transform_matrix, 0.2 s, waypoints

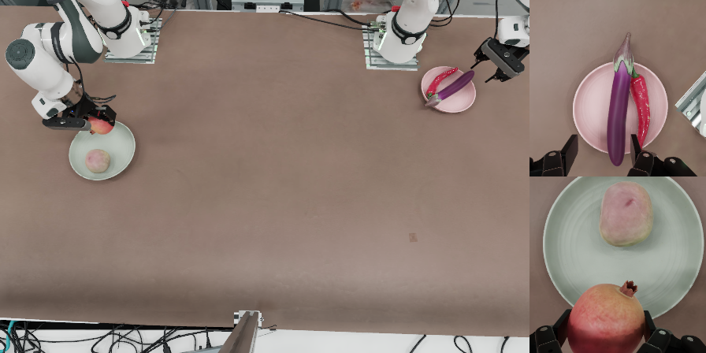R 382 -521 91, -2 4 -100, -4 -100 -4, 78. L 216 720 169, -8 -7 -99, -76 -64 11, 60. Camera 875 33 1034, -32 -1 -95, -2 100 0
right matrix: 0.999 -0.043 -0.018 0.382 -0.043 -0.998 0.038 -0.521 -0.019 -0.037 -0.999 0.091; gripper: 0.078
left matrix: 0.648 -0.757 -0.084 0.216 -0.762 -0.644 -0.071 0.720 -0.001 0.110 -0.994 0.169; gripper: 0.060

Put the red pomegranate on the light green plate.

right matrix: 0.999 -0.032 -0.003 0.404 -0.032 -0.999 -0.009 -0.534 -0.003 0.009 -1.000 0.069; gripper: 0.038
left matrix: 0.648 -0.757 -0.080 0.216 -0.761 -0.644 -0.069 0.720 0.001 0.106 -0.994 0.168; gripper: 0.061
